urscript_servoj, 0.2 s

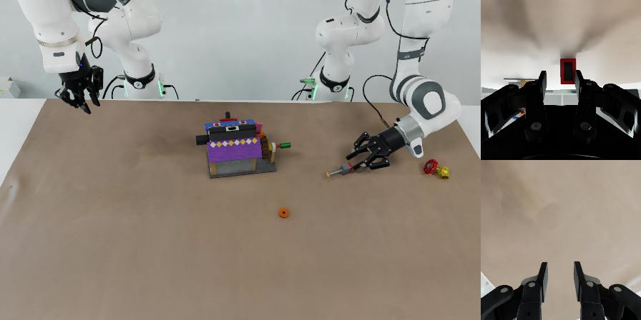R joints 24 -25 -21 -130 -10 108 -51, 438 -413 252, 1 0 -100, 86 -51 1, 32. L joints 7 7 10 -143 -72 114 -32, 462 374 34, 26 -81 -52, 95 30 0, 40. Camera 1073 -34 853, -60 3 -80, 2 100 3
servoj([0.4132, -0.4301, -0.3738, -2.2660, -0.1786, 1.8796, -0.8877]) # right
rq_move(163) # right
servoj([0.1192, 0.1213, 0.1683, -2.4973, -1.2602, 1.9888, -0.5670]) # left
rq_move(139) # left

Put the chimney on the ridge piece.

servoj([0.4143, -0.4157, -0.3760, -2.2528, -0.1782, 1.8751, -0.8892]) # right
rq_move(165) # right
servoj([0.1175, 0.1497, 0.1622, -2.4670, -1.2860, 1.9807, -0.5657]) # left
